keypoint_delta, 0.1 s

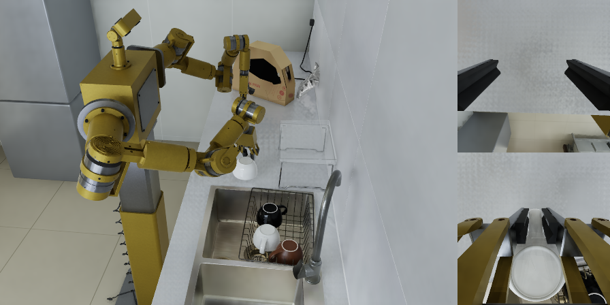R 90 1016 1447, 15 89 43, 95 -1 -31, 19. L 72 1004 1815, 0 100 3, -9 3 -100, 91. Camera 1093, 0 56 83, 100 0 0

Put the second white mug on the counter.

R494524521518499495481499508 L500500500500500500500500500
